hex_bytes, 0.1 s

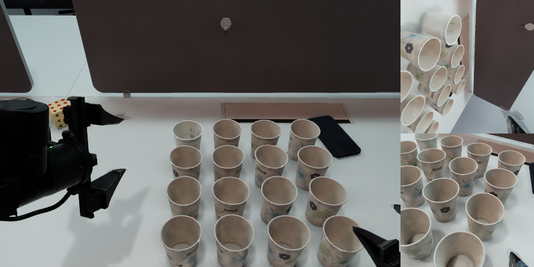R 265 413 285, -42 42 80, 89 1 46, 86. L -131 360 388, 43 42 80, 0 -88 47, 81. Camera 583, 0 65 76, 100 0 0

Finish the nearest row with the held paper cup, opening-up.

done
